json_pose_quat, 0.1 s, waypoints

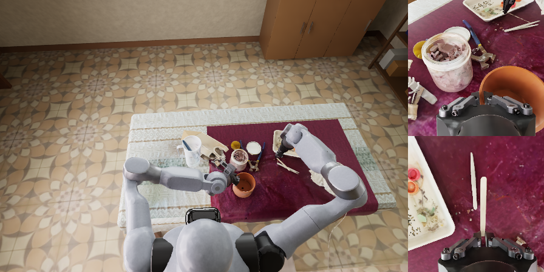R 517 -446 95, 13 5 -99, -79 62 -7, 8. L 424 -215 72, 41 -50 -76, -77 -64 0, 9. Camera -97 5 1281, 55 -3 -83, -7 -100 0
{"right": {"position": [0.517, -0.446, 0.095], "rotation": [0.069, -0.438, 0.896, -0.005], "gripper": 0.008}, "left": {"position": [0.424, -0.215, 0.072], "rotation": [0.147, 0.851, -0.398, 0.310], "gripper": 0.009}}

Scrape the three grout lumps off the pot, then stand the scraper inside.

{"right": {"position": [0.430, -0.400, 0.115], "rotation": [0.120, -0.267, 0.936, 0.197], "gripper": 0.000}, "left": {"position": [0.420, -0.214, 0.068], "rotation": [0.146, 0.852, -0.396, 0.308], "gripper": 0.000}}
